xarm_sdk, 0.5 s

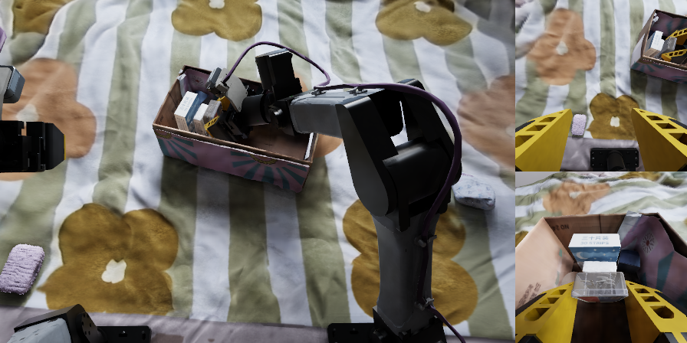R 439 56 83, 24 82 -52, 95 -30 -4, 53. L 255 302 261, 47 0 -88, 0 -100 1, 74. Camera -6 -9 704, 45 -4 -89, -1 -100 3
right.set_servo_cartesian([439.1, 55.6, 83.4, -175.3, -58.5, 68.4])
right.set_gripper_position(487)
left.set_servo_cartesian([254.9, 301.9, 261.3, 179.5, -28.0, 0.5])
left.set_gripper_position(672)

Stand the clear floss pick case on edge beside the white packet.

right.set_servo_cartesian([437.4, 52.1, 105.3, -174.7, -58.3, 67.9])
right.set_gripper_position(593)
left.set_servo_cartesian([254.9, 301.9, 261.3, 179.5, -28.1, 0.5])
left.set_gripper_position(663)
